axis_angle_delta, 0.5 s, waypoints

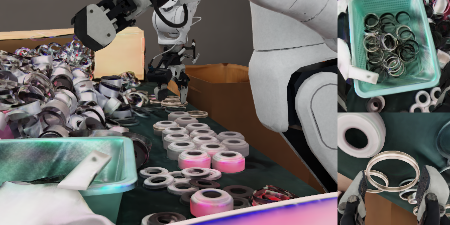R 204 -297 56, 0 0 -100, 78 -63 0, 69. L 461 357 282, 80 -20 -57, -23 -97 2, 120. Camera 472 1114 317, -18 -96 -20, -98 18 0

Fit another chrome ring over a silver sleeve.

right position: -0.8 5.9 -1.0; rotation: 0.05 0.01 1.00 9.2; gripper: 5.5
